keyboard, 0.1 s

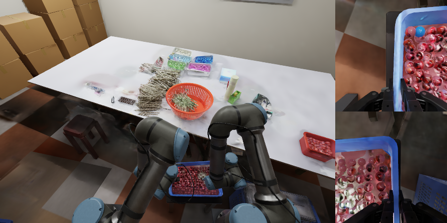R 380 1142 447, 0 100 9, 100 0 0, 11. L 23 1146 402, 0 99 17, 100 1 -1, 16. Camera 1603, 0 72 70, 100 0 0

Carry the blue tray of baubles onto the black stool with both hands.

R> f1 x11 L> f1 x16
